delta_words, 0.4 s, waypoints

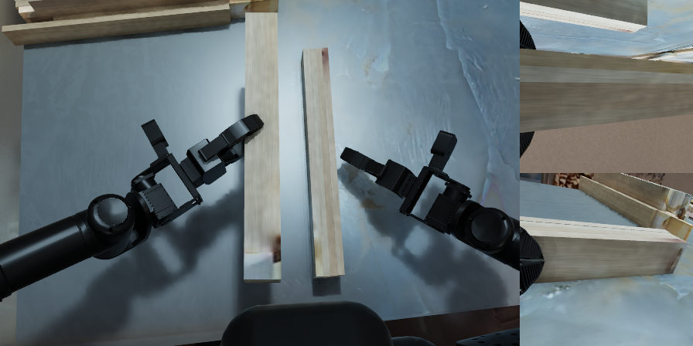R 187 962 306, -71 41 57, 51 86 1, 0. L 0 827 317, 82 0 58, 0 -100 0, 66. Camera 1012, 0 96 27, 100 0 0

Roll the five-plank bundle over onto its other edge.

R left 1 down 12 near 1 tipright 2 L right 0 close 41
